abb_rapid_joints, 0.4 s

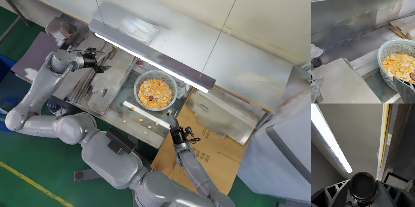R joints -38 -24 -16 -113 132 -17 61, 324 -47 287, 44 79 42, 45 21 -87, 30. L joints 151 -36 -159 -119 -56 42 -39, 352 397 287, 74 -32 -60, -39 -92 2, 83. Camera 45 -164 1373, 24 18 -95, 62 -79 1
T_ROB_R: MoveAbsJ [-38.5,-23.8,-16.2,-112.9,132.0,-17.2,61.4], vmax, fine, tool0;
T_ROB_R: g_MoveTo 29.7;
T_ROB_L: MoveAbsJ [151.3,-35.5,-159.2,-118.8,-55.8,41.7,-38.6], vmax, fine, tool0;
T_ROB_L: g_MoveTo 82.6;

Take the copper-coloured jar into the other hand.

T_ROB_R: MoveAbsJ [-38.5,-23.8,-16.1,-113.0,132.0,-17.2,61.5], vmax, fine, tool0;
T_ROB_R: g_MoveTo 0.0;
T_ROB_L: MoveAbsJ [149.4,-34.9,-156.1,-118.8,-56.0,40.1,-38.4], vmax, fine, tool0;
